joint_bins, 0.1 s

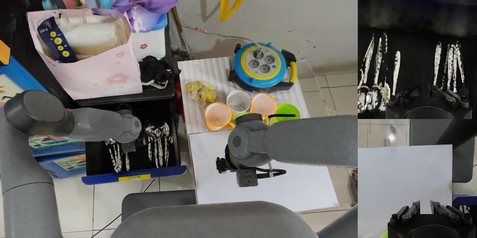R joints 89 63 -133 138 2 16 -34, 253 -175 117, 0 0 -100, -4 100 0, 24. L joints 154 75 -60 -81 12 -4 32, 440 164 -176, 6 7 -100, -16 99 6, 16. Camera 102 -17 976, 36 -2 -93, -6 -100 0

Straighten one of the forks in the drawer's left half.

128 128 128 128 128 128 128 70 130 127 127 128 128 133 136 48
